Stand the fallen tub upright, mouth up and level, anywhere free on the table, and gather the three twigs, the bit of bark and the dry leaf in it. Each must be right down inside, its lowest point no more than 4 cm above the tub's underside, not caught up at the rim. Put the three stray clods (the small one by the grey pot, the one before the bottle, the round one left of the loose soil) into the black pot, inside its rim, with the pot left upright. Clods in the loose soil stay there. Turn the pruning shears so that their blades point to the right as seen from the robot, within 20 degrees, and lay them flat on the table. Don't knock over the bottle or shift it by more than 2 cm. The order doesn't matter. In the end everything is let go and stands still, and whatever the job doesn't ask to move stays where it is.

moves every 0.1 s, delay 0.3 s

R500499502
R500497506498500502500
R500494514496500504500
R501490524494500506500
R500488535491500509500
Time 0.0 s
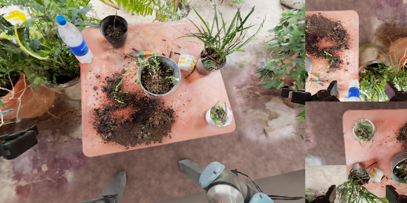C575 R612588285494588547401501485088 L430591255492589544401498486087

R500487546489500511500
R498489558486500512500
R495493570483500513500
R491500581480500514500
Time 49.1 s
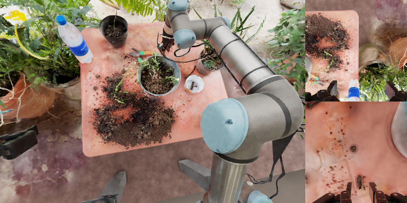C575 R536682374500600500421500439034 L430591255492589544401498486087

hold
R500506500
R500512501
R499518501
R499522501
R499523501
R499518501
R499514500
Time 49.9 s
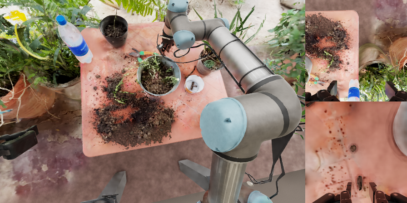C575 R536684375500600499421500439034 L430591255492589544401498486087

R499511500
R500507500
R500505500
R500503500500500500466
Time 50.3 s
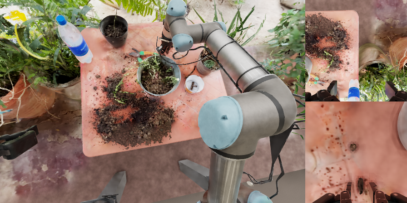C575 R535689375500600499421500439034 L430591255492589544401498486087

R500502500500500500466
R500502500500500500466
R500501499
R500500499500500500473
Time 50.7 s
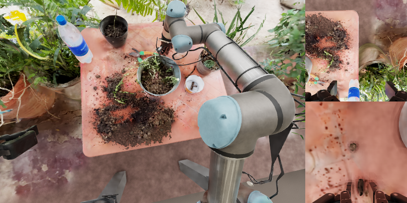C575 R535690375500600499421500439034 L430591255492589544401498486087

R500500500500500500487
R500499500500500500491
R500499500500500500491
R500499500500500500491
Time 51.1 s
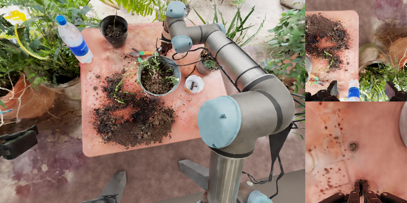C575 R535691375500600500421500439009 L430591255492589544401498486087

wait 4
R501487502500497500491
R502475505500495500491
R503468509500490500491
R504461514501487500491
R504469512501489500491
R503477509501492500491
R502485506501495500491
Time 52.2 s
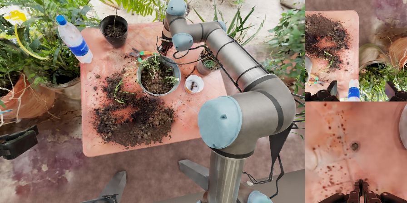C575 R536687376500600499423499436009 L430591255492589544401498486087

R502490504
R501493502
R501495502
R501497501
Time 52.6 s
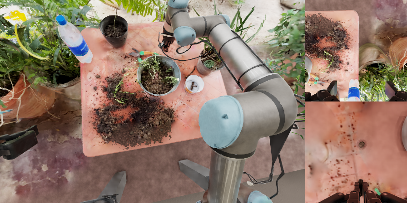C575 R536682378500600500428500430009 L430591255492589544401498486087

hold
hold
hold
hold
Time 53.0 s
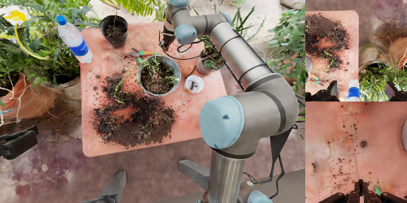C575 R536680378500600500429500429009 L430591255492589544401498486087

R500502499
hold
hold
hold
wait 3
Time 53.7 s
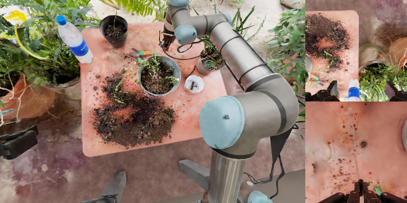C575 R537681378500600500429500430009 L430591255492589544401498486087

R502498498
R508494493500497500491
R518489484500493500491
R530483473500489500491
R542479461500484500491
R552476447500481500491
R558475434500478500491
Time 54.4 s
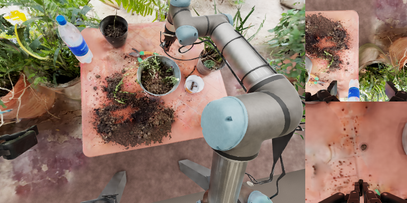C575 R538680377500600500431500428009 L430591255492589544401498486087

R562476422500476500491
R562479412500474500491
R560484406500474500491
R555489403500474500491
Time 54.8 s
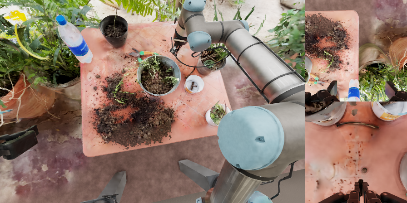C575 R550674365500600500442500418009 L430591255492589544401498486087

R548494406500476500491
R541498413500479500491
R532501426500483500491
R523502444500487500491
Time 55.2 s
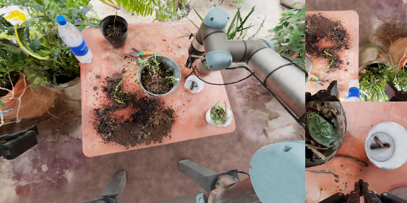C575 R565669344500600500461500408009 L430591255492589544401498486087

R514502463500492500491
R508501478500495500491
R504501489
R502500495
